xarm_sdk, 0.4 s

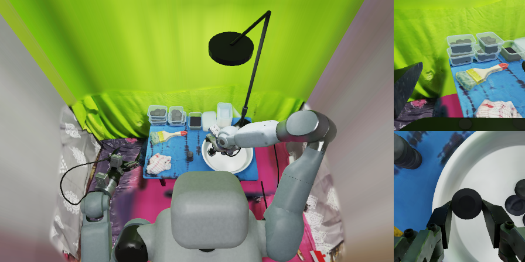R 476 -62 85, 24 19 -95, 59 -80 -1, 34. L 423 327 248, 93 -26 -26, -27 -96 -1, 101. Camera -104 22 1216, 54 -1 -84, -3 -100 -1
right.set_servo_cartesian([475.7, -62.4, 85.2, -179.5, -17.9, 36.3])
right.set_gripper_position(282)
left.set_servo_cartesian([422.6, 327.4, 247.9, -178.5, -74.9, -17.3])
left.set_gripper_position(850)

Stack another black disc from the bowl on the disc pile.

right.set_servo_cartesian([480.2, 2.5, 93.0, -179.7, -18.2, 36.9])
right.set_gripper_position(221)
